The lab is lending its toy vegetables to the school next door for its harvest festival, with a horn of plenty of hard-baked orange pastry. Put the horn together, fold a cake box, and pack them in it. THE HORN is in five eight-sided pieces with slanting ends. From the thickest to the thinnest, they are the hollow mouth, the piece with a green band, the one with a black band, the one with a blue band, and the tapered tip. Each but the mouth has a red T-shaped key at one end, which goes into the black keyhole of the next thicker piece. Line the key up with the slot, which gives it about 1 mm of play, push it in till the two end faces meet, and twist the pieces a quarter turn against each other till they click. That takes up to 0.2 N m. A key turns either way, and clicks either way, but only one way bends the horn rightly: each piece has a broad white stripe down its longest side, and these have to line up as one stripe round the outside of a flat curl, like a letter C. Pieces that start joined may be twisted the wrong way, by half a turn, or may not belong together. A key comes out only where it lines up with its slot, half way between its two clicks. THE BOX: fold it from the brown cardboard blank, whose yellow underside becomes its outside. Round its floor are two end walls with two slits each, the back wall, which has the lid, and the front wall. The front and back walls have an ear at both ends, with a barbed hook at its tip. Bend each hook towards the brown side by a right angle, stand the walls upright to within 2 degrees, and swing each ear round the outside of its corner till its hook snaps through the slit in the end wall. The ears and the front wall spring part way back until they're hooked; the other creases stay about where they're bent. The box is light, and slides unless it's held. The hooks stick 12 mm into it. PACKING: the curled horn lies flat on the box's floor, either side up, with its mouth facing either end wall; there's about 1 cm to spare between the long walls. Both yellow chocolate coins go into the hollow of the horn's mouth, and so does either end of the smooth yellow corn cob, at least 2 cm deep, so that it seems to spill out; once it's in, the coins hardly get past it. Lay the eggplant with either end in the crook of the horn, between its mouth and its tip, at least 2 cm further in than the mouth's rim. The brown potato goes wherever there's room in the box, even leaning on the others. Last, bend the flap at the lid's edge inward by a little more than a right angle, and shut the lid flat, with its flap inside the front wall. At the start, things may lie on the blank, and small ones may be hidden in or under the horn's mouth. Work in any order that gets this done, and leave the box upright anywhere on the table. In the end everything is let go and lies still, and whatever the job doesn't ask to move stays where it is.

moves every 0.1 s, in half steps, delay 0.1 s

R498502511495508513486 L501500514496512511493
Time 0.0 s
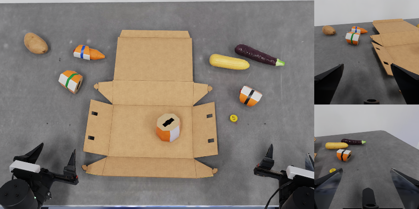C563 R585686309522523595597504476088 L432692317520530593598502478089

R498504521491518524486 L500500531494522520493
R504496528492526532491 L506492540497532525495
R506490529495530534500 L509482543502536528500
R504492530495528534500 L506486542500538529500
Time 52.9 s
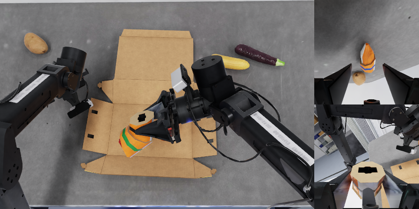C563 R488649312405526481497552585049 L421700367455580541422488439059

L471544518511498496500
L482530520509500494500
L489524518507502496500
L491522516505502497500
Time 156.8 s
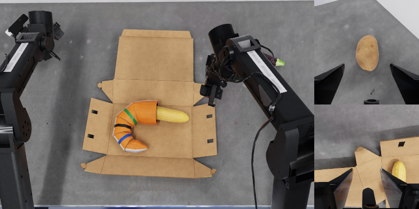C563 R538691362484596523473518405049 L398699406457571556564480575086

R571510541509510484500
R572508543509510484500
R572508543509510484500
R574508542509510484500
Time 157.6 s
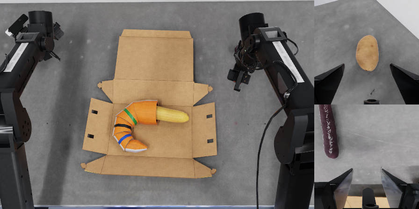C563 R564693378504594535464534413049 L398699406457571556564480575086

R573510540509510484500
R567508540507508484500
R546506527504506489500
R538506519504504491500
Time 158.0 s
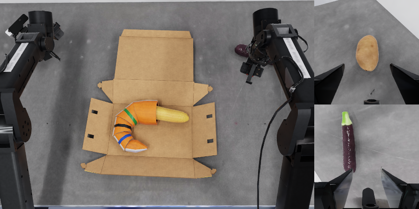C563 R575694384513591539462541417049 L398699406457571556564480575086

R536506519504504491500
R535506522504504491500
R532510516500504492500
R527508513500504492500
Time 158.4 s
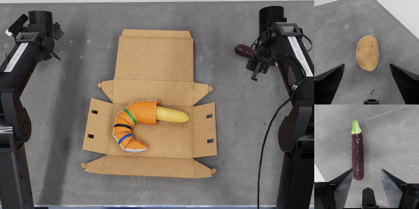C563 R580694387517590541461544419049 L398699406457571556564480575086

R522508508501502494500
R520508506
R520506508501502494500
R518508511501502494500
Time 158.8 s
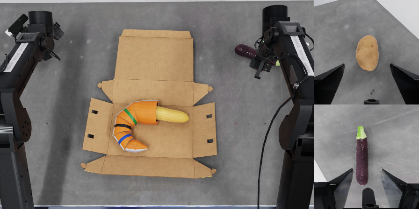C563 R583694389519589542461546420049 L398699406457571556564480575086

R518508511501502494500
R511508506
R509506502
R506506501
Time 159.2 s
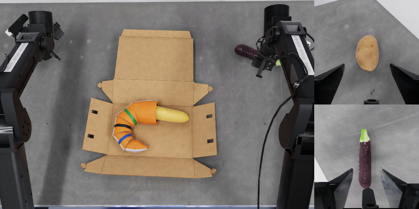C563 R585694390521588542461547421049 L398699406457571556564480575086

R504506501
R504506501
R504506501
R504504501
hold
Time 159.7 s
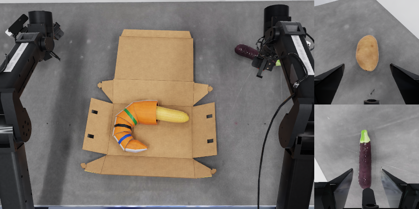C563 R585695390522588542461547421049 L398699406457571556564480575086

hold
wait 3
R510524510 L485516519500504500500
R518544517 L474526534
R520552518498502500500 L469532537500506500500
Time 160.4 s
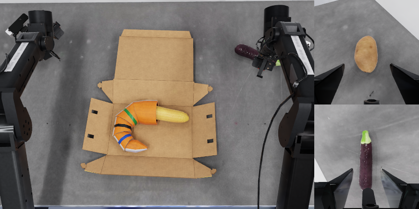C563 R587699392523588542461548421049 L396701409457570557564480574086

R513536514 L476524525
R505524513 L486516523
R503520514 L490514522500504500500
R502522512 L489516518
